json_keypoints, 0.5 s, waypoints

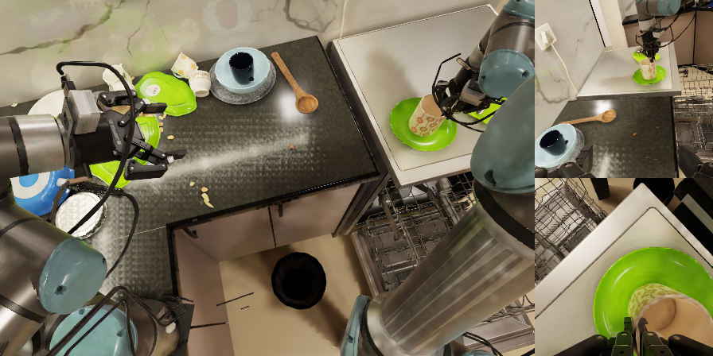R 610 -394 85, 0 0 -100, 41 91 0, 8. L 349 209 338, 53 -61 -59, -83 -50 -24, 88. Camera 77 -10 771, 41 10 -91, 11 -99 -6
{"right": {"points": [610.3, -393.8, 204.8, 604.6, -406.4, 84.8, 615.8, -381.1, 84.8]}, "left": {"points": [285.1, 281.7, 408.4, 303.9, 181.9, 324.9, 393.7, 235.3, 350.4]}}

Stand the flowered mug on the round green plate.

{"right": {"points": [609.9, -394.5, 233.7, 588.5, -442.0, 113.7, 630.8, -347.0, 113.7]}, "left": {"points": [285.1, 281.8, 408.2, 304.0, 181.9, 324.8, 393.7, 235.4, 350.3]}}
